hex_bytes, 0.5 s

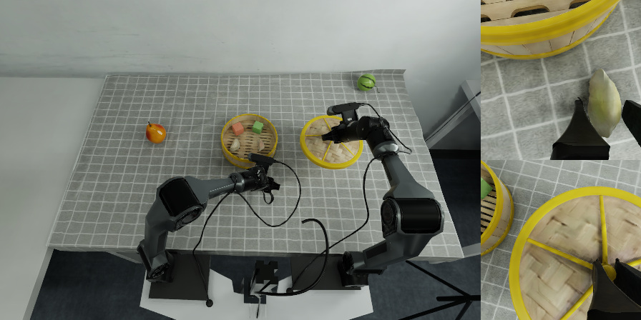R 310 781 512, -11 88 47, 97 0 24, 15. L 57 919 392, 9 94 32, 96 0 -27, 43. Camera 942, -1 88 47, 100 1 0

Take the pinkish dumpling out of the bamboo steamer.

800800800800800800FFF9A37C051781D81179D74D
